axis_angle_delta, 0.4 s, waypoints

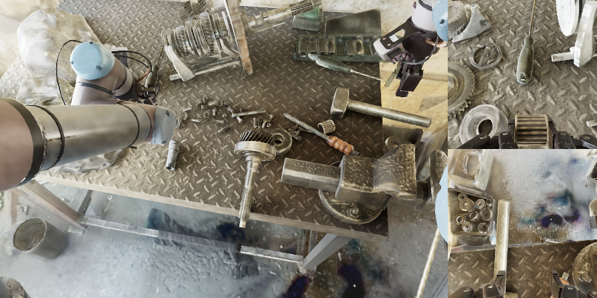R 681 -238 185, -4 -5 -100, -99 11 4, 56. L 617 446 86, 43 9 -90, 22 -98 0, 39. Camera 78 30 781, 50 17 -85, 21 -98 -7

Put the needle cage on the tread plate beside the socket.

right position: 0.0 0.0 0.0; gripper: 5.6
left position: -11.3 -4.5 -4.3; rotation: 0.02 -0.05 -1.00 5.0; gripper: 0.0
